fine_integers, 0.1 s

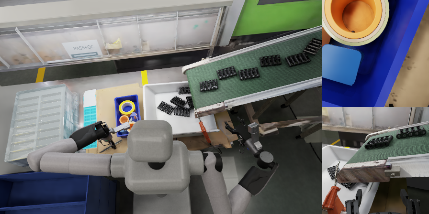R 263 -426 274, 90 36 -24, 37 -93 0, 70. L 225 309 22, -1 -1 -100, -86 -52 1, 38. Camera -179 -27 1287, 48 1 -88, -2 -100 -2
26251,-42567,27421,-22686,-4336,-17756,7040,22465,30890,2235,27301,-15390,-32,3808

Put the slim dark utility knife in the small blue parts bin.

26251,-42567,27421,-22686,-4336,-17756,7040,22518,30959,2230,27409,-15434,52,0
